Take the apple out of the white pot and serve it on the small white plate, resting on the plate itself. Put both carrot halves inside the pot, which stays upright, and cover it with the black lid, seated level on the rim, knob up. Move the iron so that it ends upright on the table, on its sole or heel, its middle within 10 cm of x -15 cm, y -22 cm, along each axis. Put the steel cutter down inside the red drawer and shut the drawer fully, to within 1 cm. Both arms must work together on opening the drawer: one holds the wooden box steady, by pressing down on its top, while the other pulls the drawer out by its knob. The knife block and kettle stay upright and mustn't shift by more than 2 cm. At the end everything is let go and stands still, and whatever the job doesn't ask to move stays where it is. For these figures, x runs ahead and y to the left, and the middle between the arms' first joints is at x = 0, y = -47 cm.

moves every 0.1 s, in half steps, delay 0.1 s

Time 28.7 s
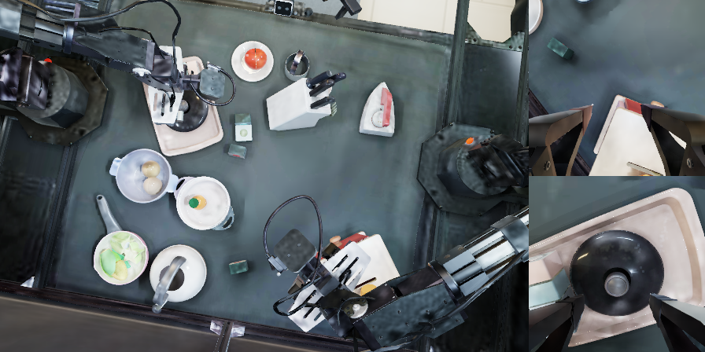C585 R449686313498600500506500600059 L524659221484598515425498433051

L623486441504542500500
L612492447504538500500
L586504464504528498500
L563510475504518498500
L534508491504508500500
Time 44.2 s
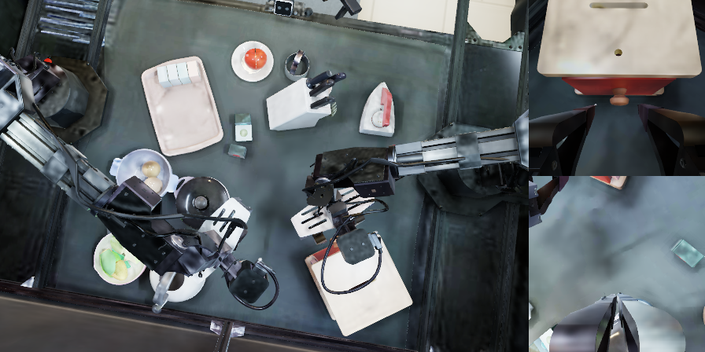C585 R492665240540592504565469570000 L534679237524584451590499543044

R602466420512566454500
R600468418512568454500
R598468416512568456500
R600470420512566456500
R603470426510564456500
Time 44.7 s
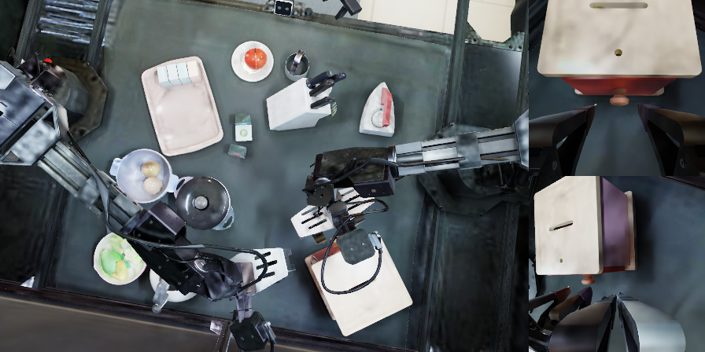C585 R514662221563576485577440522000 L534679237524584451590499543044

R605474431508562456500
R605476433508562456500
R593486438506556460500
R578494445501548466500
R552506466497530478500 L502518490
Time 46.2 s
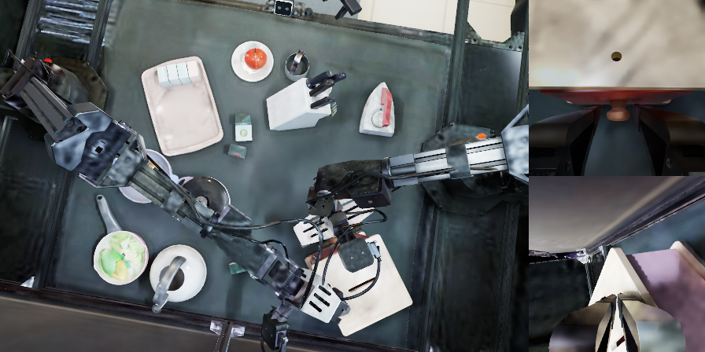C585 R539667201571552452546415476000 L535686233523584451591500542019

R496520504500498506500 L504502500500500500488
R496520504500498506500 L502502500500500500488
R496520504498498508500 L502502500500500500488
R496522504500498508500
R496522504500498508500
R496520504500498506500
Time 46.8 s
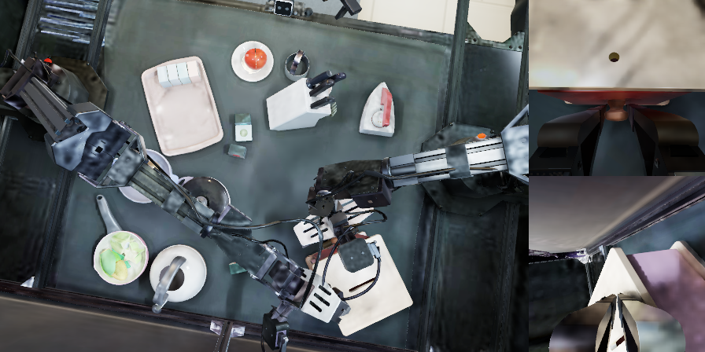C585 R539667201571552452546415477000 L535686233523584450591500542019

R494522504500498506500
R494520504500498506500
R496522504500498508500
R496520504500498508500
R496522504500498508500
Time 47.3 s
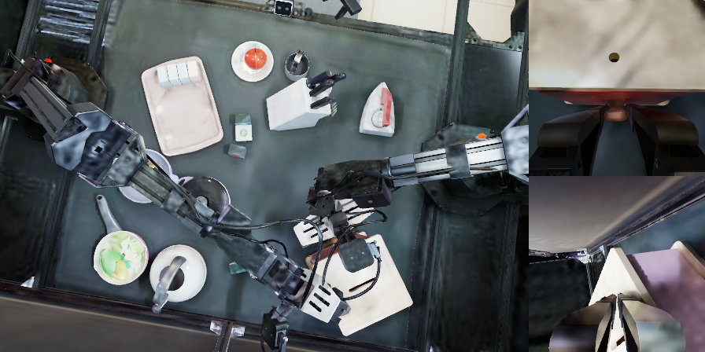C585 R539667201571551452546414477000 L535686232523583450591500542019

R496522506500498508500 L493500520
R496522504500498508500 L486500535
R494522504500498508500 L476500555
R496522506500498508500 L469502571
R494522504502498508500 L467500577
R494522504502498508500 L467500577
R494520502500498508500 L471502569
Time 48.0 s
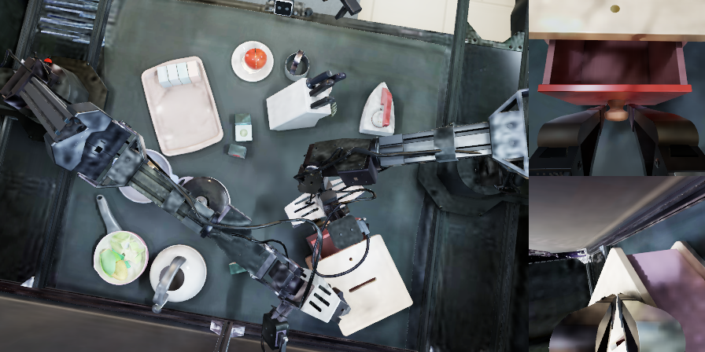C585 R539667201571551452546414477000 L530686245523583449591500542019

R496522504500498508500 L473502561
R496522504500498508500 L478502553
R496522504500498508500 L480502547
R496522504500498508500 L487502531
R496522504500498508500 L491502520
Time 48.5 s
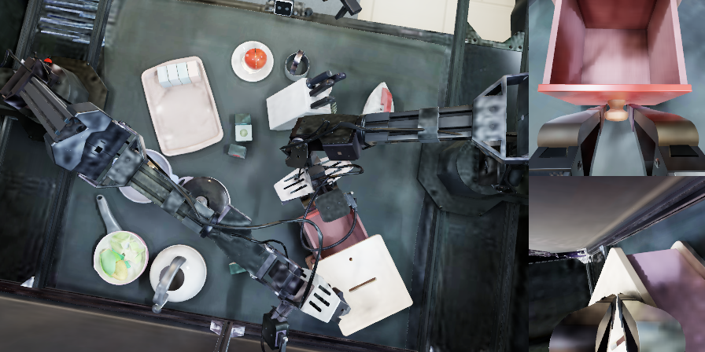C585 R539667201571551452546414477000 L526686253523583449591500542019

R496522504500498508500 L495502514
R494522502500498508500 L495502512
R496522504500498508500 L495502512
R496522504500498508500 L498502510
R496522504500498508500 L498500508
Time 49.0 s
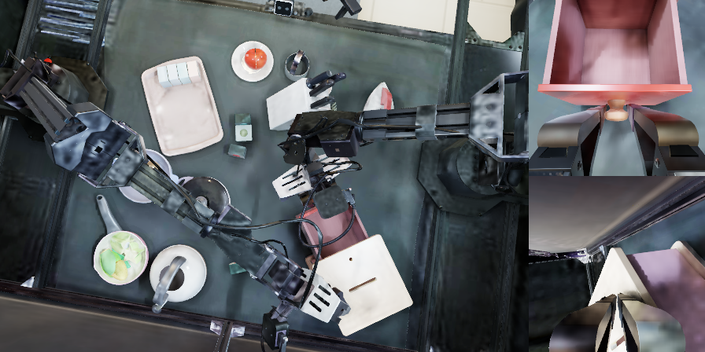C585 R539667201571551452546414477000 L526686254524583449591500543019

R496522504500498508500 L498502508
R494502504500498508500 L498502508504500500525
R494482504500498508500 L498502508504500500525
R482458505491490520500 L498500506502500500518
R470434505479482529500 L496496502
R436416503472474541540 L489476512
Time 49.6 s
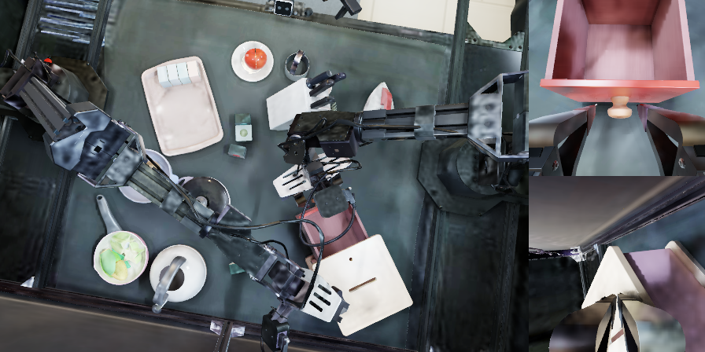C585 R537667203567559455557420481000 L526687255524584451590499544043

R406396502470470549540 L485456523
R378390497474470551539 L482428541506512500500
R362400494478470551520 L480404551514522501500
R358418496482466551507 L477380567520530503500
R360430498484464553500 L476370581524532505500
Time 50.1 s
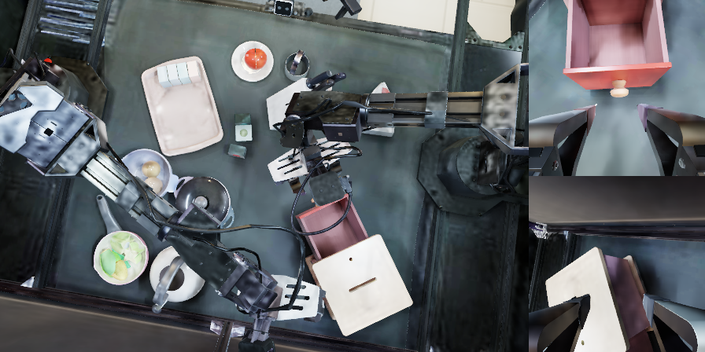C585 R514657207550578461586451512049 L523673264521587454594495533043

R390452497486462547500 L478374601526534505500
R422466495488462540500 L481382613526534503500
R452474494489470526500 L485398625526536503500
R476472493489476514500 L488410634526536503500
R490470492492486506500 L490434644526536503500
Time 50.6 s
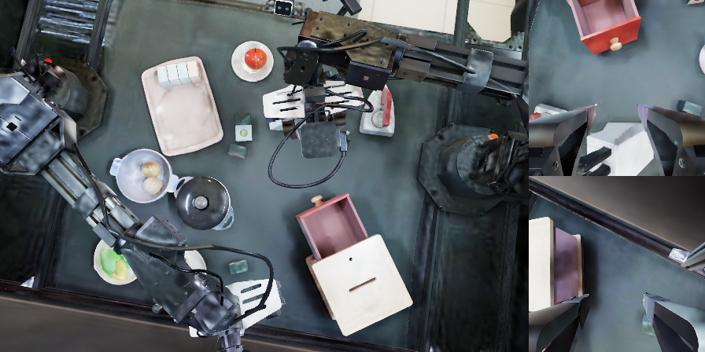C585 R497657208534589469590479539049 L519650290510594468599491505043

R494466490492496500500 L491458652526536501500
R495472488494500498500 L493498654528538501500
R497476488494500496500 L493524650528538501500
R496476490494500496500 L494564632526536501500
R495476488494502498500 L495592612526536503500
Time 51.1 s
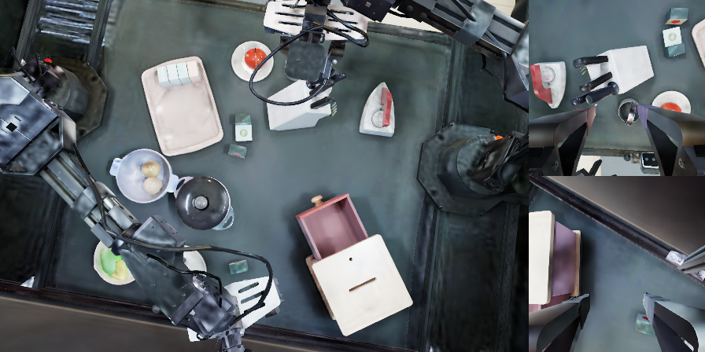C585 R497656208535589469589480541049 L518651322504599486597493476043

R496480492 L497614578524534501500
R498480496 L498622552524532501500
R500486500 L499600526518522501500
R500486500 L499576514514516501500
R500488500 L498540504508508500500
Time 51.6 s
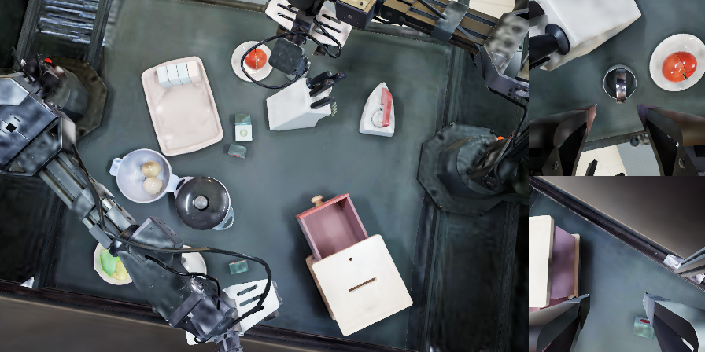C585 R497655207534588468589480541049 L519673335502600501589499454043

R500490500 L496516496
R502492500 L494502494
R500496500 L496500492
L496500492
L496498494
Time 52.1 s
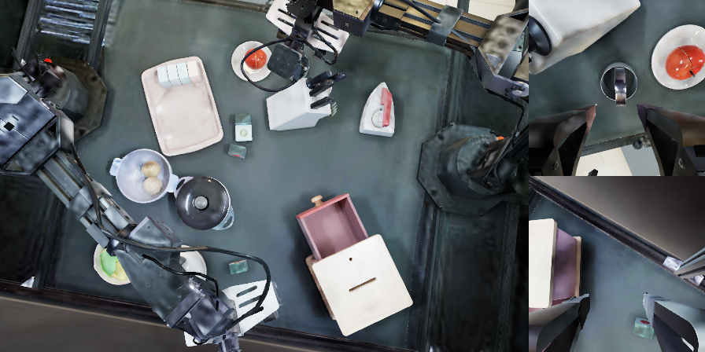C585 R497653207535588467589480541049 L519676335502600502588499453043

L496498496
L498498498
hold
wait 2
L500516498
L498536498
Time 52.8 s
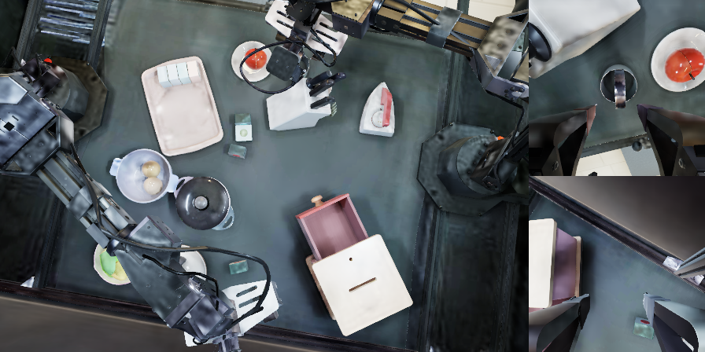C585 R497653207535588467589480541049 L518676334502600503588499453043

L498544498
L498546498
L500532500
L502520500
L502510498
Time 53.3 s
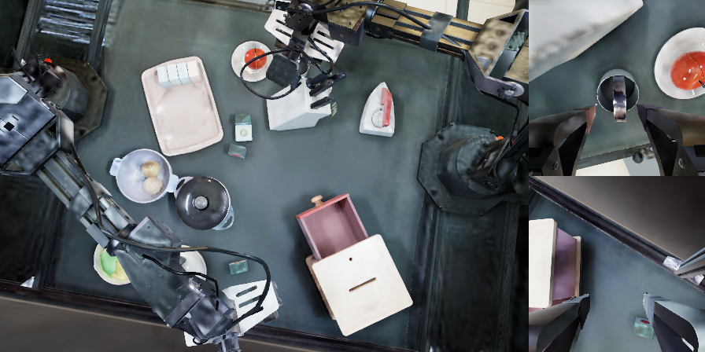C585 R497653207535588467589480541049 L518683334501600503589500453043

L502508500
L500506500498500500460
L500506500498500500460
L500506500498500498471
L502504502500500500491
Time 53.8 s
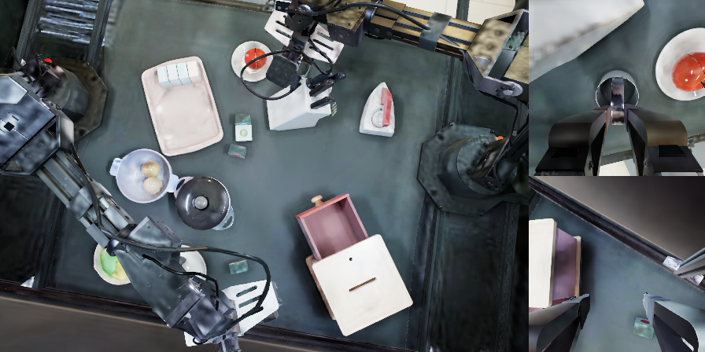C585 R497653207535588467589480541049 L518683334501600503588500453006

L502504502500500500494
L500502500500500500494
L500502500500500500494
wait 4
L498480502
L498458502
L486426503500494500494
L474400507502490502494
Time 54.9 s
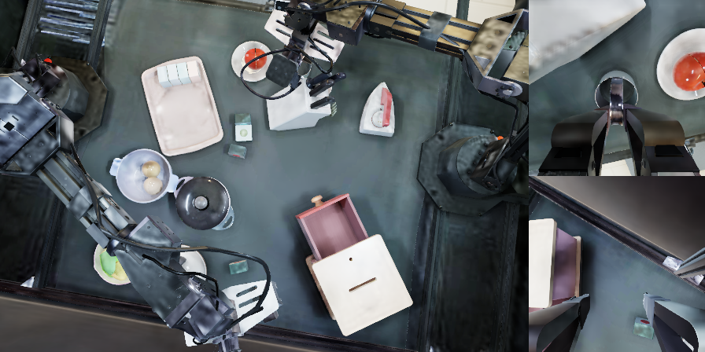C585 R497653207535588467589480541049 L518680334503600501589498454006

L454372500502480504494
L440356489504474504494
L436370447502468504494
L440390411502464502494
L449416378502464502494
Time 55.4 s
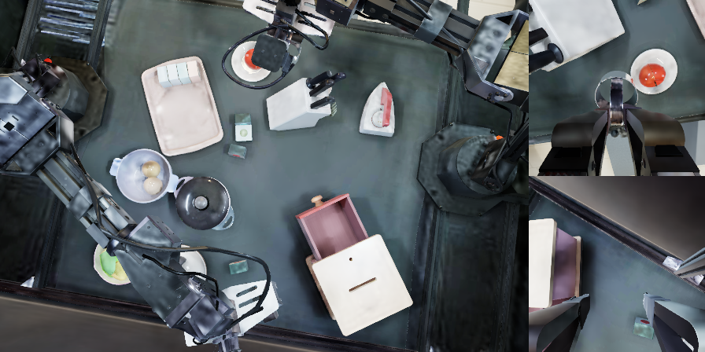C585 R497653207535588467589480541049 L507656328502600502596498471006

L458434360502466502494
L482446355502468504494
L502442352502468506494
L532450355502470506494
L548460356502470506494
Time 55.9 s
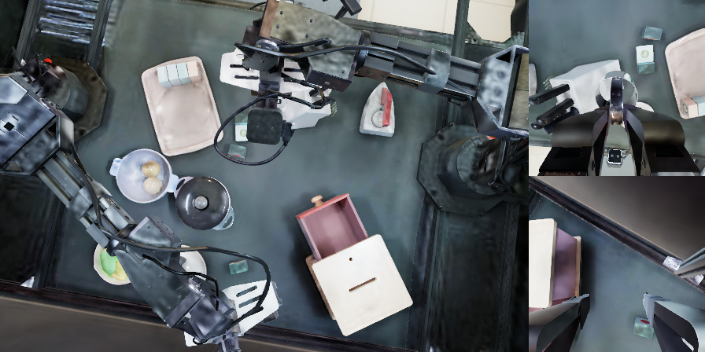C585 R497653207535588467589480541049 L503648297503600502600497497006

L564468363502470506494
L572474367500472504494
L578478369500472504494
L580482369500472504494
L580482369500470504494
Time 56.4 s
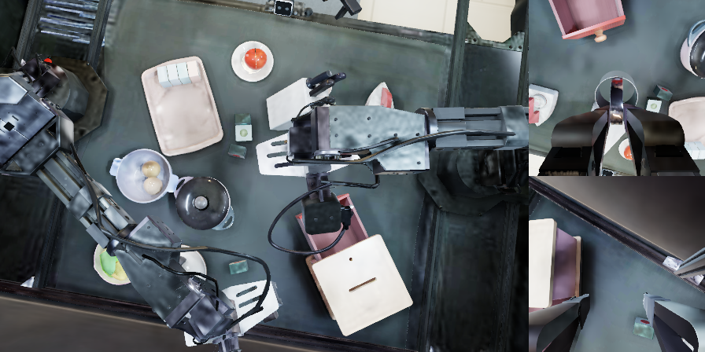C585 R497653207535588467589480541049 L517645267501600503598498519006

L578484369500470504494
L569504387500474502494
L558522402500478502494
L537554440498488502494
L521578467498494502494
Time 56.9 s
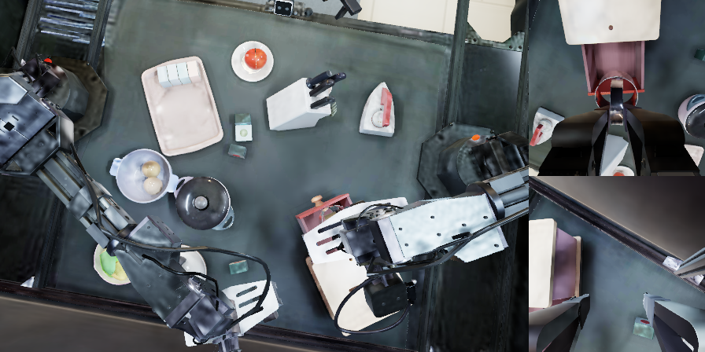C585 R497653207535588467589480541049 L531649243500600503593499538006

L509592488
L502594496
L500596496
L502596496
L502574496
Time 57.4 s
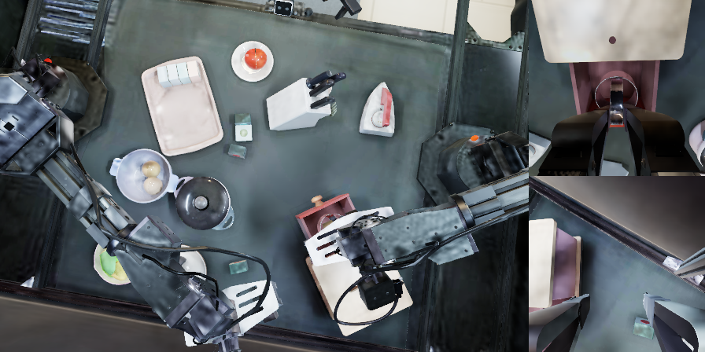C585 R497653207535588467589480541049 L531670242499600503592500538006

L502556496
L500540496
L502534496
L502520496
L502508496
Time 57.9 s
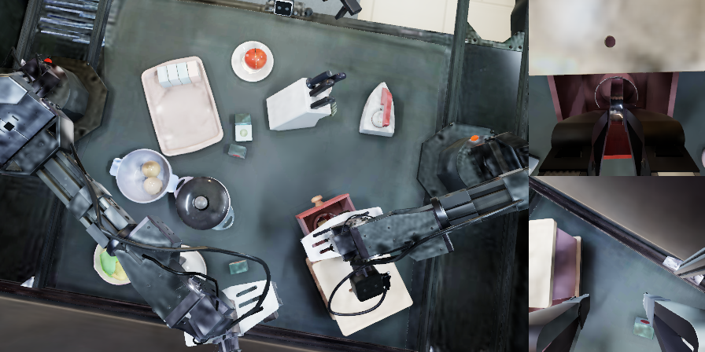C585 R497653207535588467589480541049 L531679242499600502592500538006

L502504498
L502504498
L502504498
L502504496
L502504498
L502504498
L502504498500500500524
L502504498500500500524
L504502498502500498518
hold
